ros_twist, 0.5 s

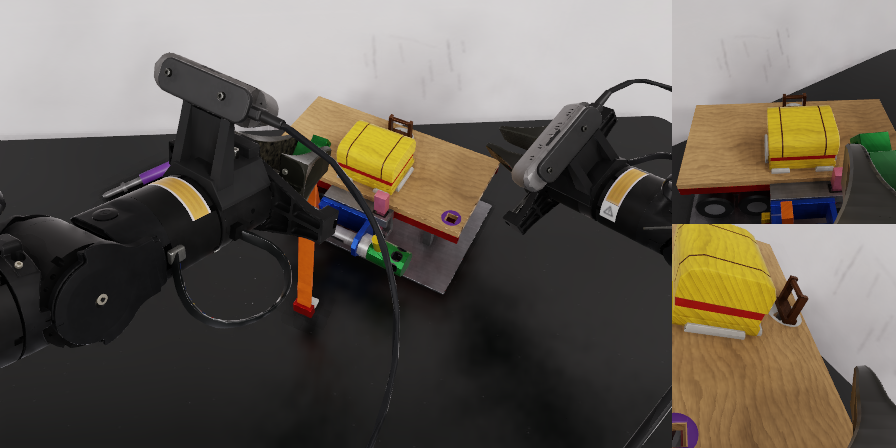R 449 -151 152, 80 55 -26, 60 -66 45, 16. L 343 51 245, 76 -54 -35, -58 -82 2, 23. Camera 14 19 567, 62 2 -78, -1 -100 -3

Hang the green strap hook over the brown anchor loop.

right_twist: {linear: {x: 0.000, y: 0.000, z: 0.000}, angular: {x: 0.00, y: 0.00, z: 0.00}}
right_gripper: {position: 0.017}
left_twist: {linear: {x: 0.029, y: -0.007, z: -0.003}, angular: {x: 0.19, y: 0.25, z: 0.08}}
left_gripper: {position: 0.000}
